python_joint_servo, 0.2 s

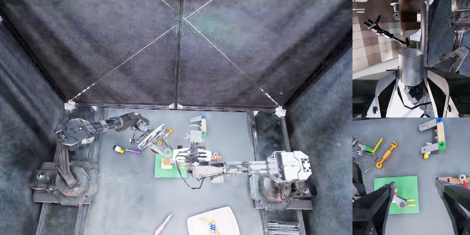R joints 0 8 3 -41 78 101, 132 -59 220, 64 6 -77, 0 -100 -7, 59. L joints 43 20 22 -91 86 -46, 106 34 222, -70 -71 -2, 71 -70 3, 30. Camera -214 17 1256, 43 -1 -90, 2 -100 3
right.servo_j([0.003, 0.138, 0.052, -0.709, 1.360, 1.763])
right.gripper.move(0.059)
left.servo_j([0.752, 0.357, 0.385, -1.592, 1.507, -0.805])
left.gripper.move(0.030)

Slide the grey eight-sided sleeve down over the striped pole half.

left.servo_j([0.757, 0.379, 0.401, -1.611, 1.517, -0.795])
left.gripper.move(0.000)
